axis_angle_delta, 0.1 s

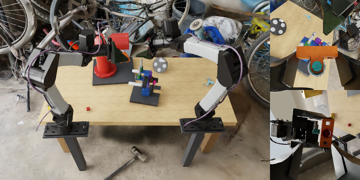R 280 -18 724, 42 81 -41, -25 -33 -91, 62. L 276 41 680, 17 -98 -10, -88 -20 42, 76. Camera -578 26 1402, 66 -3 -75, -4 -100 0

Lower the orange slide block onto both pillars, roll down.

right position: 0.0 0.0 0.0; gripper: 6.2
left position: 0.4 -0.5 2.8; rotation: -0.36 -0.91 -0.20 7.7; gripper: 3.5
